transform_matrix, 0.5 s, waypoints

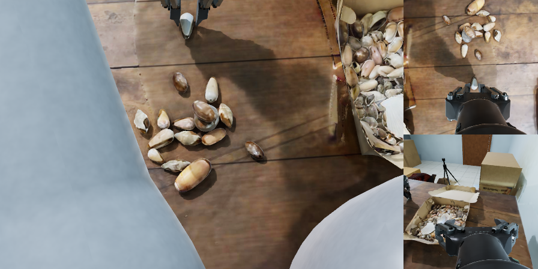R 298 -340 166, 77 20 -60, 27 -96 2, 103. L 456 115 17, 0 0 -100, 6 100 0, 22. Camera 13 200 850, 32 -10 -94, -9 -99 7
right matrix: 0.578 0.267 0.771 0.298 0.175 -0.964 0.202 -0.340 0.797 0.018 -0.604 0.166; gripper: 0.103
left matrix: -0.998 0.059 0.001 0.456 0.059 0.998 -0.002 0.115 -0.001 -0.002 -1.000 0.017; gripper: 0.022

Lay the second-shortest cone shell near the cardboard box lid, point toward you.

left matrix: -0.998 0.061 -0.002 0.455 0.061 0.998 -0.003 0.114 0.002 -0.003 -1.000 0.056
